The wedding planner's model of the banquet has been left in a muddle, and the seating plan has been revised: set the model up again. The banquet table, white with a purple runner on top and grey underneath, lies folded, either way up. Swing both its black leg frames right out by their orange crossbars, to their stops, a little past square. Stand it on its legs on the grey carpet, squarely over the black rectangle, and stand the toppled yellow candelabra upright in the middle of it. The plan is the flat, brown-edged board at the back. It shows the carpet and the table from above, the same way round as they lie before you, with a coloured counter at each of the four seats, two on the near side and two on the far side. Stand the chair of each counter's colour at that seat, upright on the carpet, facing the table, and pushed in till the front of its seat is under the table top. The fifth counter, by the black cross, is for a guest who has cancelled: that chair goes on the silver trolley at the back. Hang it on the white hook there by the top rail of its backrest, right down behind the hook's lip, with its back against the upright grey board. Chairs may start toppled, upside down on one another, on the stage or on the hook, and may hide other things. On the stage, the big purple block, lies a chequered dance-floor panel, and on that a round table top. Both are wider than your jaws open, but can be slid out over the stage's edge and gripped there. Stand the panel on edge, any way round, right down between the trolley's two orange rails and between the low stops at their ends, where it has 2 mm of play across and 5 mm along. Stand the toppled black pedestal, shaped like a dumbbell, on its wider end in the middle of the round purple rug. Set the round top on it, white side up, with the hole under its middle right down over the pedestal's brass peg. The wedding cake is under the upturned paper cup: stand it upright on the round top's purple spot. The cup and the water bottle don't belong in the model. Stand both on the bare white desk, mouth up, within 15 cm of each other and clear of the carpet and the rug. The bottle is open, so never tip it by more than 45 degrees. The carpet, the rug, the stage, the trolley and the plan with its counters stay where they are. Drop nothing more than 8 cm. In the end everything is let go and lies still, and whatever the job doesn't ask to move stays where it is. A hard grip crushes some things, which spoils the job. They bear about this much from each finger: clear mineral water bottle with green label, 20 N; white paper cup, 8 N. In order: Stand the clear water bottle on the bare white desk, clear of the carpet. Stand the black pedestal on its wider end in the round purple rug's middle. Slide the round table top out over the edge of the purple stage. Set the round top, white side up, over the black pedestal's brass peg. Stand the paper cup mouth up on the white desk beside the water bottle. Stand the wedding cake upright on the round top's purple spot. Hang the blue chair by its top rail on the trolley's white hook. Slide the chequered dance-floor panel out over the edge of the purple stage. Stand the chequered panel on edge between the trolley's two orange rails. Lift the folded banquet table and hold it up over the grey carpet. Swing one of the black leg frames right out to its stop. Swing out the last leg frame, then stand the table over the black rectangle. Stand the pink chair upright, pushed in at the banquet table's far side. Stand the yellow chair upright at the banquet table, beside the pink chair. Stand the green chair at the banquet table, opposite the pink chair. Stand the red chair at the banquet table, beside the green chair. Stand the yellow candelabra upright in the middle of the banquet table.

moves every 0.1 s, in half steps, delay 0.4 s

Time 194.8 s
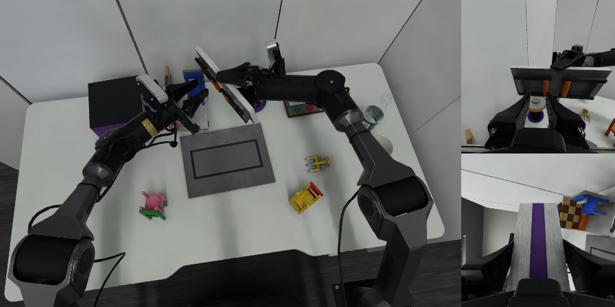C569 R496643347403518517520597511084 L488648348574504567567501426029

L519496494500508498500
L513494495
L510494497
L508494497
L508494497
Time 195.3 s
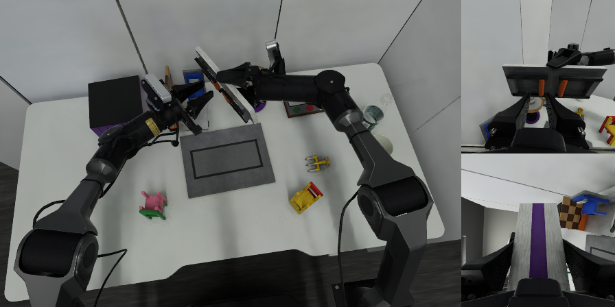C569 R496643347403518517520597511084 L491649347578504562563500422029

L506496497
L506496497
L504496498
hold
hold
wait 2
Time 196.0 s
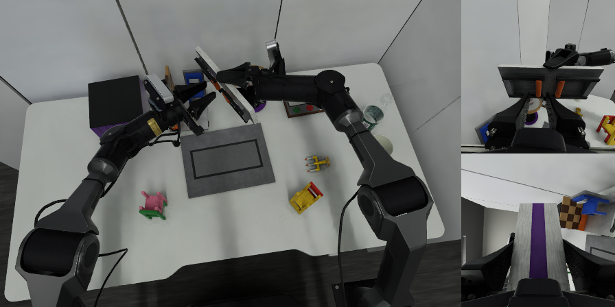C569 R496643347403518517520597512084 L492649347579504561561500421029

L511496509
L524492519
L530492521498498498500
L526494523
L514500518496496500500
L503502512
L497504508
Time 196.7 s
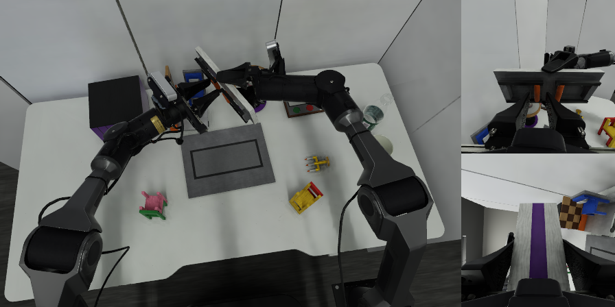C569 R496643347403518517520597511084 L495647348580502560560501420029

R496500498 L497504506
R496500498 L497504506
R496500498 L497504506
L498504504496498500495
L498502502498498500495
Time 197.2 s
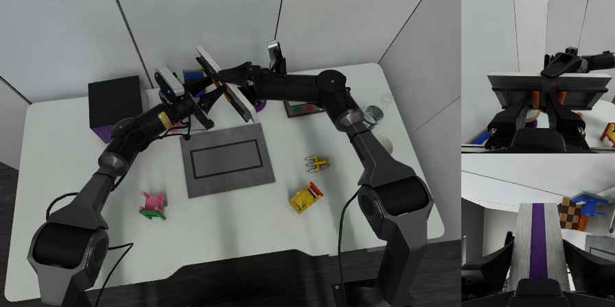C569 R497643348403518518520597511084 L498647350580502560560500420029

L498500502498500500495
L500500500500500500495
L500500500500500500495
L500500500500500500495
L500500500500500500495
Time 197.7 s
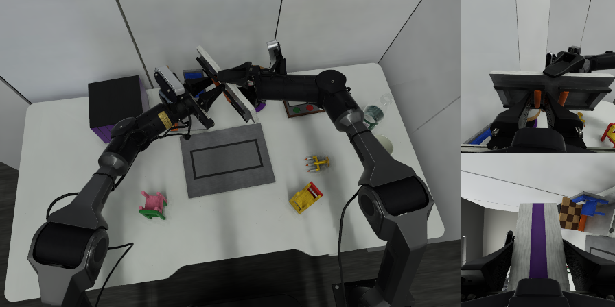C569 R497643348403518518520597511084 L498647350579503561561499421025

L500500500500500500495
L500500500500500500495
L500500500500500500495
L500500500500500500495
L500500500500500500495
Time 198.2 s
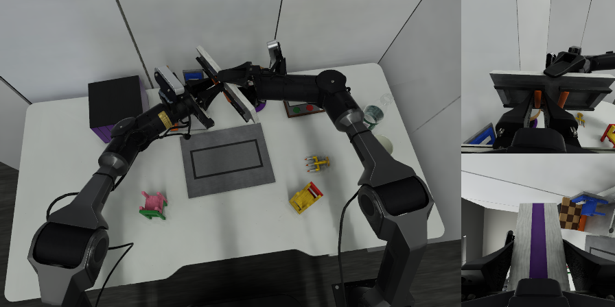C569 R497643348403518518520597511084 L498647350579503561561498421016

hold
hold
hold
L492502495500500500508
L485504492
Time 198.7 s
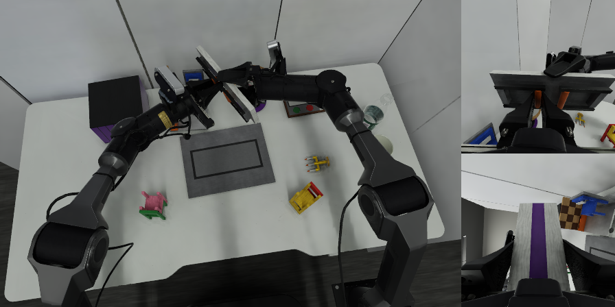C569 R497643348403518518520597511084 L497647350579503561561498421011

L475508487
L468510480
R502496502 L460510481
R506494505 L455512485
R511494509 L453512493
R513496513500506500490 L448514498
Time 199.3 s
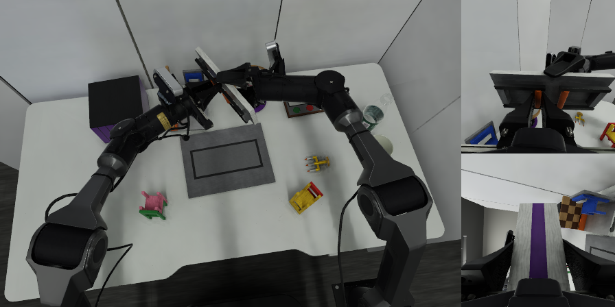C569 R496644347403518517520597511084 L497648350579503561561498421011

R513496513502506500490 L455512503
R511496511 L463510506498494502500
R507496507 L469506507498494502500
R502496502 L475504505
L477504504498496502521
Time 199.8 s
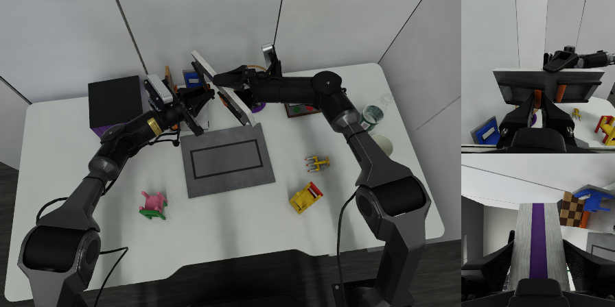C569 R495644346403518515520597511084 L492649346581501559559499419011

L477504504498496502521
R496498496 L486502502500496502512
R489502489 L500500496
R487502487 L507496495
R489502489 L509496495
